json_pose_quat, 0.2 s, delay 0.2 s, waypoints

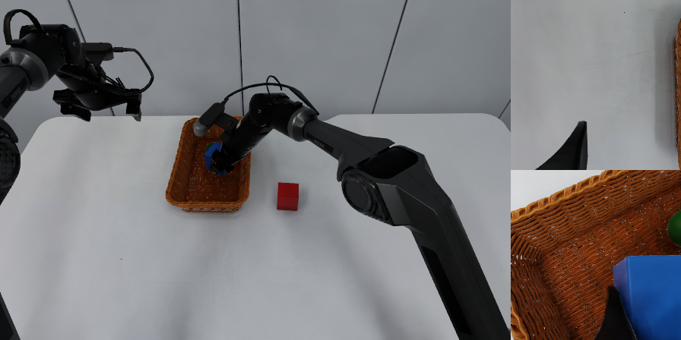R 474 77 97, 25 48 -84, 88 -47 -1, 49. L 492 295 222, 39 1 -92, -1 -100 -1, 99. Camera -89 0 690, 67 0 -75, -1 -100 -1
{"right": {"position": [0.474, 0.077, 0.097], "rotation": [0.149, -0.825, -0.490, -0.238], "gripper": 0.049}, "left": {"position": [0.492, 0.295, 0.222], "rotation": [0.004, -0.980, 0.004, -0.201], "gripper": 0.099}}

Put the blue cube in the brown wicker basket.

{"right": {"position": [0.468, 0.101, 0.045], "rotation": [0.152, -0.824, -0.490, -0.240], "gripper": 0.038}, "left": {"position": [0.492, 0.295, 0.221], "rotation": [0.004, -0.980, 0.011, -0.199], "gripper": 0.100}}
